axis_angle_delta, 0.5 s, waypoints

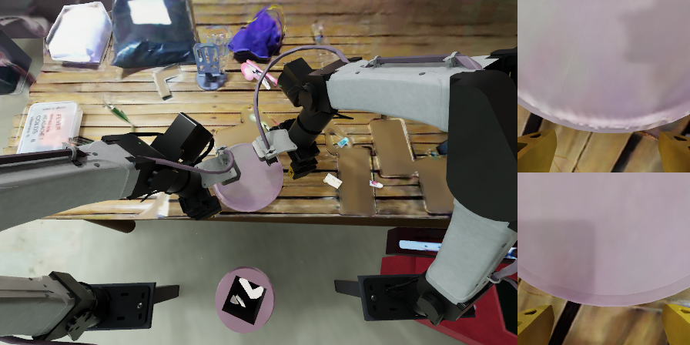R 303 -72 485, -15 30 -94, 91 41 -2, 69. L 228 109 483, 11 -25 -96, -91 -40 0, 68. Camera 49 1 1037, 37 -2 -93, -3 -100 1

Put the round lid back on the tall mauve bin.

right position: -0.2 0.8 -0.2; rotation: 0.19 0.23 -0.96 0.3; gripper: 4.7
left position: 0.4 -1.1 0.2; rotation: -0.61 -0.16 0.78 0.6; gripper: 4.7
